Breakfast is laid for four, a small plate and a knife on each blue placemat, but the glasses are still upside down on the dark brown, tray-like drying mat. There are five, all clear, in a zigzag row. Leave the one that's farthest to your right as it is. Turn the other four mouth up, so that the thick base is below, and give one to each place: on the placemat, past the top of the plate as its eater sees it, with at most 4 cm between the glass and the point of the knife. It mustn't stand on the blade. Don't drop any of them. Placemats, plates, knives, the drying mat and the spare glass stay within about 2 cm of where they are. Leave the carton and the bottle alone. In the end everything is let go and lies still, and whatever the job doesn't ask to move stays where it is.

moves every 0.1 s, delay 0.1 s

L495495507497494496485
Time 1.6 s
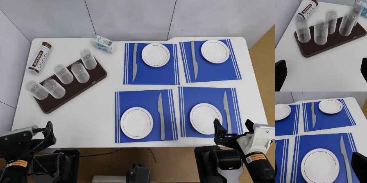C569 R580649280499555584600506497100 L416650275482557580597500522100

L490490513493488492485
L481485526490480487491
L475481537488473484500
L469485549488468484500
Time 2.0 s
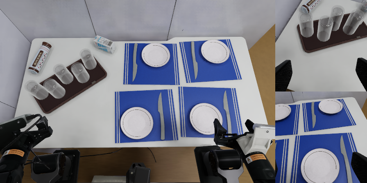C569 R580649280499555584600506497100 L414649278479566573595495532086

L467490557489467485500
L464503563490465488500
L463512567490465489500
L461526568490464492500
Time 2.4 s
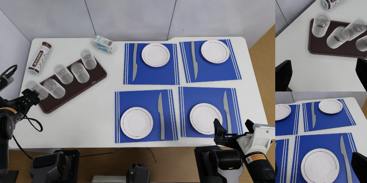C569 R580649280499555584600506497100 L403647297469582547572488569086

L461536568491466494500
L461548562492467496500
L462556557493469498500
L468552544495474499500
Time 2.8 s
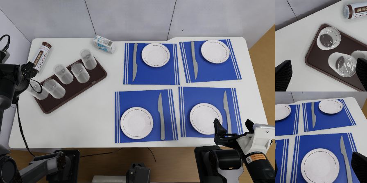C569 R580649280499555584600506497100 L391662318462590520540497591086

L473548535496479500500
L483528520499487501500
L490512511500494501500
L495501505501498501500
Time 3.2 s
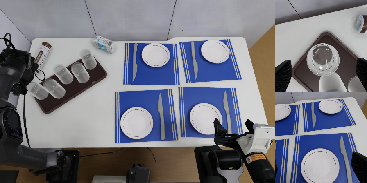C569 R580649280499555584600506497100 L384676328460592506521502598086

L496498504
L496499502
L497500502
L497500502
L497500502
L497499502
L497499502
L497499501
L498499501
L498499501
L498499501
L498499501
L498499501
L498499501
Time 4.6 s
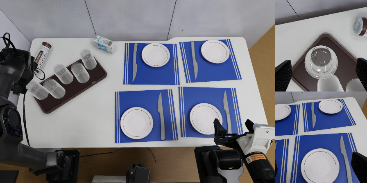C569 R580649280499555584600506497100 L384677329460591506519502598086

hold
hold
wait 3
L499507500
L499514499501500500500
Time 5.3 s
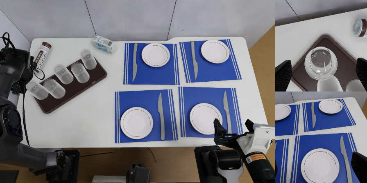C569 R580649280499555584600506497100 L383676329459591506519502598086

L499525497
L499535495
L500534496
L500531497
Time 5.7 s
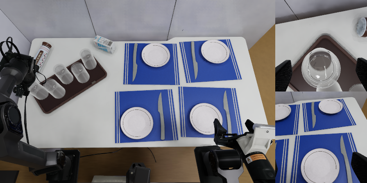C569 R580649280499555584600506497100 L382684329459591507519500598086

L501523498
L501517498
L501510497500500500460
L501506497500500500460
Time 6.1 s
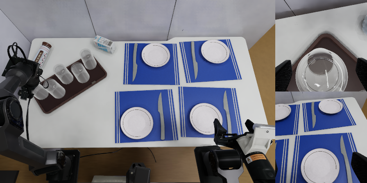C569 R580649280499555584600506497100 L382690329459591508519500598079

L501504497500500500460
L502503498500500500460
L502503498500500500460
L502503498499500500460
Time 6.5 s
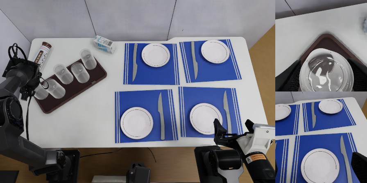C569 R580649280499555584600506497100 L382691329459591508518500598059

R489501503496498506493 L497486493
R478503506493496513493 L491469489500499501490
R463503509487494522500 L488443483502500502490
R454501511484493528500 L487423479504500502490
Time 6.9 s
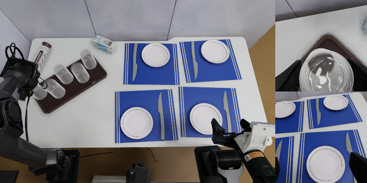C569 R576650280492559580599513500094 L381687327458591508518500598059

R449496512482494532500 L500414481508503498490
R448493512481495533500 L513414484511507494490
R449489512481497533500 L540428495514513487490
R450487513480498533500 L561442505517518483490
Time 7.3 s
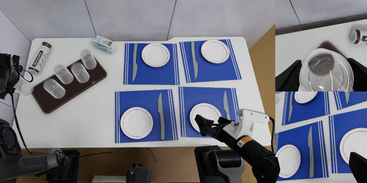C569 R562652283469568567591541500094 L379664323459590515519492598059

R453484514480500532500 L578460513517520479490
R455483516479501532500 L588471518516521476490
R458481518479503531500 L593479516514521475490
R459480520478504530500 L594482513513520474490
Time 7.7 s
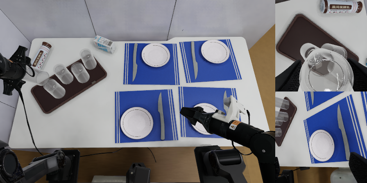C569 R544649286441567546569571485094 L402650326486592538533468589059

R462479523477506530500 L595484507512519472490
R464479526476507529500 L595486503510518471490
R467480529476508529500 L595486497508517470490
R469480531475509528500 L594484492507516470490
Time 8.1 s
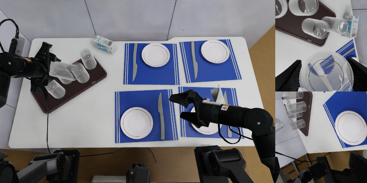C569 R532644292424556533542581460094 L431647328521587545537450578059

R472482534475510527500 L593483485504515469490
R473483536474511526500 L592481480502514467490
R478487535477510523500 L589480473499512466490
R483489532480509520500 L587479468497511464490
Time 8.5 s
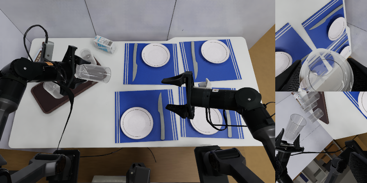C569 R523640302413541527514573433094 L460645324554574539530439573059

R490492522488506512500 L582478463494510463490
R495493512495503507500 L578478461492509463490
R497495505499501503500 L561479469494506467490
R498496504 L546481479496503470490
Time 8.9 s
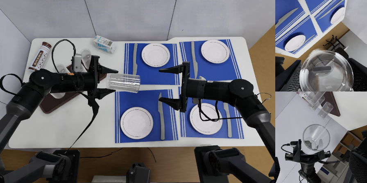C569 R520639308410534528500564423094 L486642312581552526515437576059

R499497503 L526485491498500480490
R499498503 L514488497500500488490
R499498503 L506490499501500494490
R499498503 L505491497501501496490
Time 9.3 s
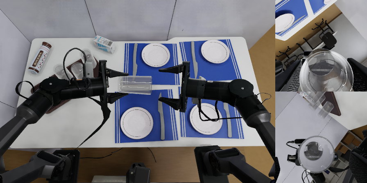C569 R520639308410534528500563423094 L493640309589537526504438578059

R499498503 L504492496500501497490
R499498503 L504492496500501497490
R499498503 L504492496500501496490
R500498503 L504492496501501497490
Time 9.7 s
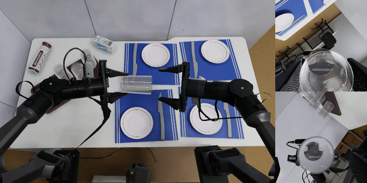C569 R520639309410533528499563422094 L494640309589537526503438578059

R500498502 L504492496501501497490
L504492496501501497490
L504492496501501497490
L504492496500501496490
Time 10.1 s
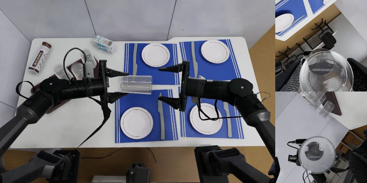C569 R520638309410533528499563423094 L494640310589537526503438578059

L504491496500501496490
R493501501501501502500 L504492496501501497490
R487504501500501503500 L504491496501501497490
R476507502500502505500 L504491496501501496490
R469511501499503506500 L504491496500501496490
R469509501499503504500 L504491496500501496490
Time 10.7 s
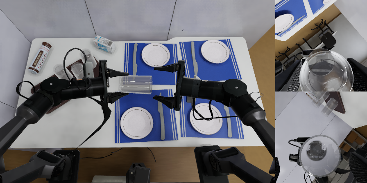C569 R515638310409529529496564424094 L494640310589537526503437578059

R473506502499502502500 L504491496500501496490
R480503501 L504491496500501496490
R484502501 L504491496500501496490
R491499500500501500460 L504491496500501496490
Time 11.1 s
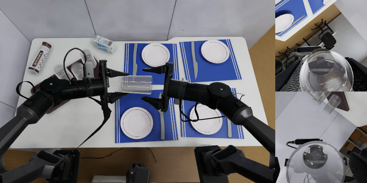C569 R506640310409527531493563423094 L494640310589537526503437578059

R496499500500501500460 L503492496501502497490
R499499500500500500460 L502494496
R499500499500499500460 L502495497
R499500499500499500460 L502495496
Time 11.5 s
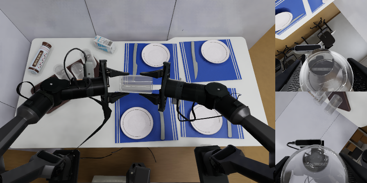C569 R504640311409527532492563423063 L494639310590536526502438578059

R499500498500499500460 L502495496
L502495497501502499535
L502495497501502499535
L502495497501501499530
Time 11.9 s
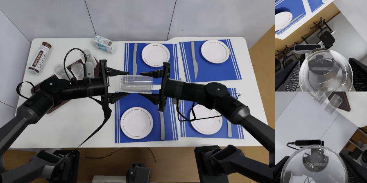C569 R504641311409527532492563423063 L494639310590535526501438578073

R499498497 L501498497501501500511
R499497497 L500500497
R499497497 L500501498
R500497497 L500501498
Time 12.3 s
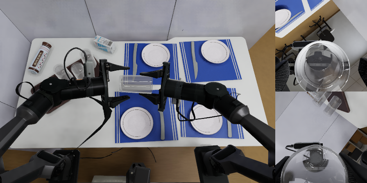C569 R504641311409528532493563423063 L495637309591534526501437578093

R500497497 L500501498
R512496502506497495490 L483502502502501503500
R525494507512494491490 L466502506504502505500
R541502516517493481490 L447511512510503516500
R550509522519492474490 L437519516515505526500
R557520526519493468490 L433528520517506533500
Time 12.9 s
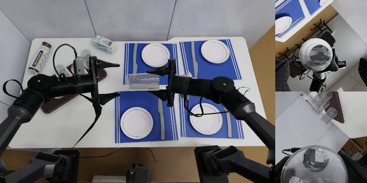C569 R513643315413537531506572431063 L484638312588538528506433574093

R562529530517494465490 L432534521516506537500
R567536533515494464490 L431539522513505538492
R570539534513494463490 L429542523511505539491
R574539534512494462490 L425541521509506539494
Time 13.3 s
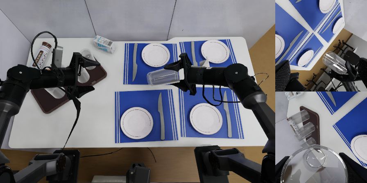C569 R531651324427558535535576445063 L465645319573560533531428562091

R576538535511493462490 L422540521509506540500
R578536535510492461490 L419538519507507540500
R581534537511492461490 L417536518507508541500
R579531536511491462490 L417534516505510541500
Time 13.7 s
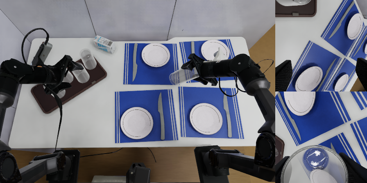C569 R557667335455582536571557459063 L440658325544583535566444550085

R575529534510489463490 L418532514504511540500
R565525533510488465490 L423532511503512540500
R557522532510487467490 L428531510503514539500
R543517529510488473490 L446531507504514534500
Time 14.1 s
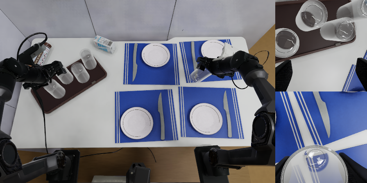C569 R578679344484591538592528473063 L416667329512593536589474538085

R532513526510489477490 L463531504504513528500
R521508522509491483490 L479521502503509518500
R513507518508493487490 L489512502502506510500
R507505513507495491490 L494505502501503505500
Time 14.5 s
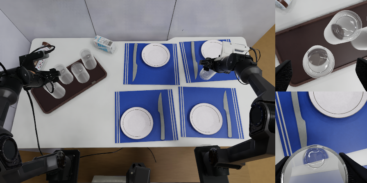C569 R588685351500590543599507486063 L405675330492592539596497527085

R504503510506496493490 L496504501500502503500
R503499508505497496490 L496504500500501503500
R502497507504499498490 L497504500500501503500
R501496505504499499490 L497504500
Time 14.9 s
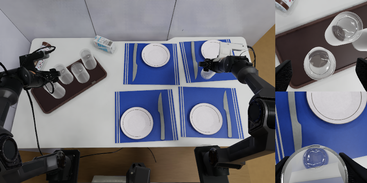C569 R589687353503589545600501491063 L405675330491591540597498526085

R501496505504500499490 L496504500
R502495505504500499490 L496504500
R501495505503500499490 L496503500
R501495505503500499490 L496503500
